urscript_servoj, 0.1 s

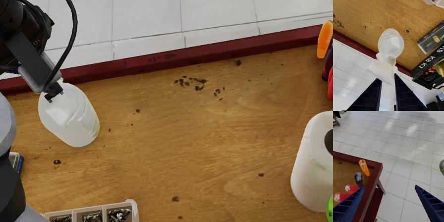R joints -10 -7 -6 -137 -14 88 -93, 432 -220 145, 78 12 -62, 15 -99 -1, 103. L joints 60 153 50 -56 -47 -67 64, 519 395 242, 14 5 -99, -41 91 -1, 26. Camera 67 190 796, 48 3 -88, -25 -95 -17
servoj([-0.1746, -0.1176, -0.1096, -2.3945, -0.2388, 1.5306, -1.6217]) # right
rq_move(0) # right
servoj([1.0544, 2.6785, 0.8734, -0.9690, -0.8276, -1.1779, 1.1117]) # left
rq_move(191) # left

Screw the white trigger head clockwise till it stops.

servoj([1.0907, 2.6607, 0.9372, -0.9470, -0.8441, -1.2027, 1.5359]) # left
rq_move(194) # left
